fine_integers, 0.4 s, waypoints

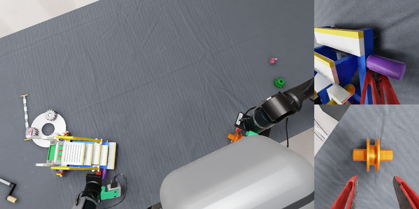R 173 -252 93, -11 13 -99, 78 63 -1, 42. L 272 274 31, 52 -30 -80, -67 44 -60, 0. Camera 217 68 923, 21 -10 -97, -44 -90 0
17331,-25184,9332,-12905,-26878,-1041,4197,27163,27440,3075,-12970,23781,-7651,0

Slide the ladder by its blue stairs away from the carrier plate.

17361,-25186,9333,-12902,-26882,-1047,4158,27960,23964,3422,-13920,22907,-7818,0
